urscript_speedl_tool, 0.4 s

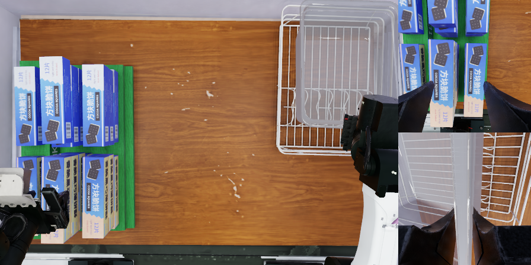R 366 741 13, 46 84 28, -1 32 -95, 16. L -309 633 -136, 0 78 62, 100 0 0, 67. Camera 971, 0 100 -2, 100 0 0

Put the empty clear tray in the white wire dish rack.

speedl(in_tool([0.014, -0.034, -0.023, 0.15, 0.01, 0.10]), a=5) # right
rq_move(162) # right
speedl(in_tool([0.000, 0.000, 0.000, 0.00, 0.00, 0.00]), a=5) # left
rq_move(55) # left
